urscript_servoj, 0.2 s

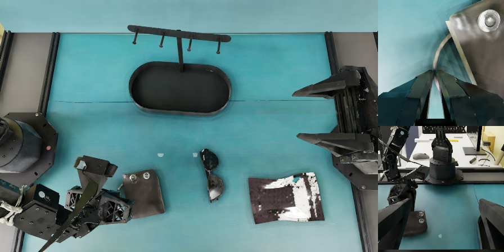R joints 0 -55 68 -1 -14 0, 3 -174 310, 2 100 0, 100 -2 2, 65. L joints -37 10 43 29 45 -136, -113 202 15, 31 -15 -94, -22 -97 9, 4. Camera -135 6 695, 29 1 -96, 0 -100 -1
servoj([0.0042, -0.9521, 1.1862, -0.0225, -0.2387, 0.0060]) # right
rq_move(0) # right
servoj([-0.6428, 0.1667, 0.7475, 0.5002, 0.7896, -2.3805]) # left
rq_move(241) # left

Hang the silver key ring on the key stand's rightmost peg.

servoj([-0.6315, 0.1676, 0.7269, 0.4611, 0.8198, -2.3262]) # left
rq_move(255) # left
